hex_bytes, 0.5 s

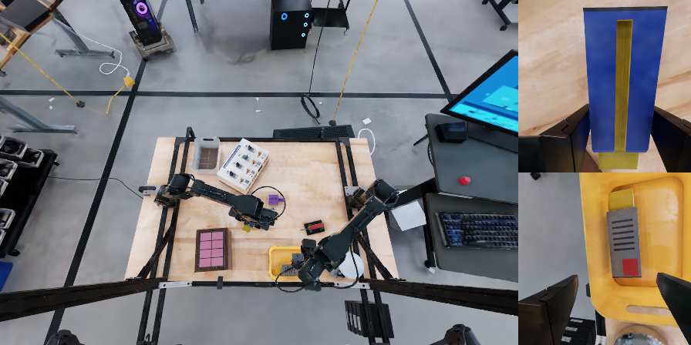R 184 932 -10, -19 95 -25, 4 26 97, 69. L -35 973 191, 0 100 1, 93 1 -37, 44. Camera 1054, 0 91 40, 100 0 0

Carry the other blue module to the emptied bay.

81D7E17918008008002078008008008008008009F0
